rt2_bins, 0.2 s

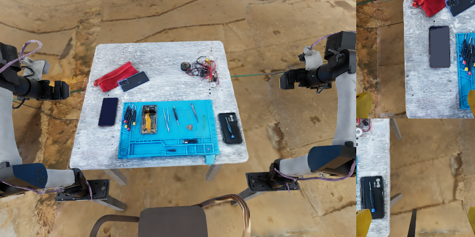R 284 -447 306, 47 1 -88, 1 -100 -1, 94. L 274 439 311, 49 -2 -87, -1 -100 2, 94. Camera -170 13 876, 49 -3 -87, -5 -100 0

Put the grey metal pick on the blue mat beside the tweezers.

0 128 137 123 126 130 132 108 128 128 128 128 128 128 0
